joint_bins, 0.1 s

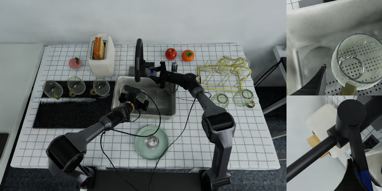R joints 14 123 -92 87 40 16, 510 -14 161, 46 80 -38, -61 -3 -79, 39. L joints -39 97 -59 47 19 -61, 376 62 116, 64 -22 -74, -32 -95 0, 99. Camera 9 -1 937, 42 3 -91, 3 -100 -2

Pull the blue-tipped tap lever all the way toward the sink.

128 128 127 127 128 129 98 128 128 128 128 128 128 255
